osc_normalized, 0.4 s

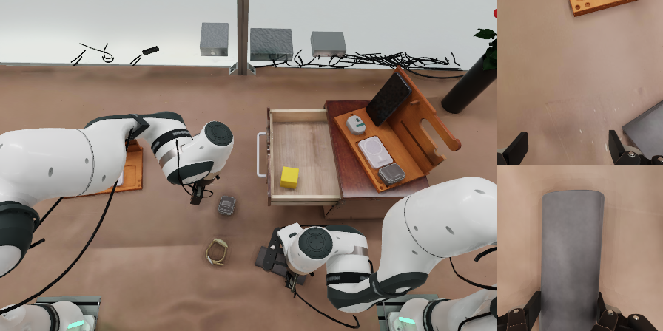R 158 -154 11, 0 1 -100, 94 -35 0, 63. L 405 150 86, 3 29 -96, 99 -13 -1, 88. Camera 14 7 1021, 45 -3 -89, -1 -100 2

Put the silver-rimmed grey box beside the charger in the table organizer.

[0.000, 0.000, 0.000, 0.000, 0.000, 0.000, 0.46, -0.075, -0.229, -0.025, -0.061, -0.004, -0.048, -1.00]
